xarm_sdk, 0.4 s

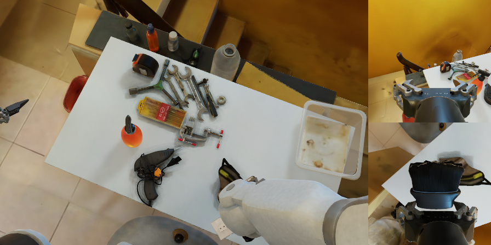R 293 -180 120, 23 -27 -93, 63 78 -7, 95. L 305 475 273, 79 -28 -55, -34 -94 -1, 102. Camera 151 -9 1089, 26 10 -96, 37 -93 0
right.set_servo_cartesian([293.5, -180.1, 119.7, -175.6, 20.5, 142.7])
right.set_gripper_position(797)
left.set_servo_cartesian([305.0, 474.6, 272.7, -178.7, -56.7, -21.2])
left.set_gripper_position(850)

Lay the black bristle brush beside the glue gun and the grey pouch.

right.set_servo_cartesian([301.1, -124.7, 120.0, -175.0, 19.3, 160.3])
right.set_gripper_position(454)
